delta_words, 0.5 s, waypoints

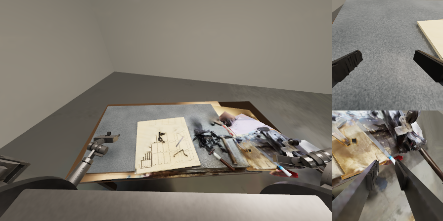R 853 776 298, 52 79 31, 84 -40 -38, 30. L -514 876 582, 3 67 74, 100 -3 -1, 96. Base. Camera 977, 0 68 73, 100 0 0

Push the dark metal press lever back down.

R right 100 near 100 tipnear 14 ccw 3 tipright 15 open 11 L right 0 close 1 B500500501
